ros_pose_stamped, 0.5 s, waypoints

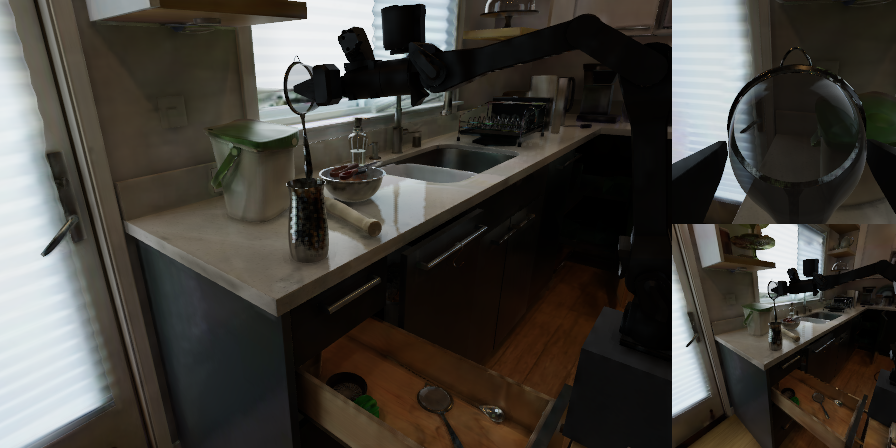R 558 97 341, 97 23 -9, 23 -97 -1, 80. Camera -7 651 379, 64 -68 -36, -74 -67 -3
pose: {position: {x: 0.5581, y: 0.0967, z: 0.3413}, orientation: {x: -0.733, y: -0.085, z: -0.670, w: 0.081}}
gripper: {position: 0.0803}

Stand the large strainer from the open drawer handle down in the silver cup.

pose: {position: {x: 0.5584, y: 0.0983, z: 0.2570}, orientation: {x: -0.713, y: -0.086, z: -0.691, w: 0.082}}
gripper: {position: 0.0746}
